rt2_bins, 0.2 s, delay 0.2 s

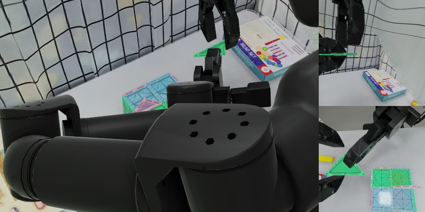R 405 -136 248, -35 0 -94, 94 0 -35, 65. L 392 -117 228, 67 -71 -22, -32 -1 -95, 6. Camera -108 381 872, 53 -36 -77, -56 -83 0

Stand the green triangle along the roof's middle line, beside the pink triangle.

0 125 117 129 128 128 128 100 130 131 126 127 141 127 255
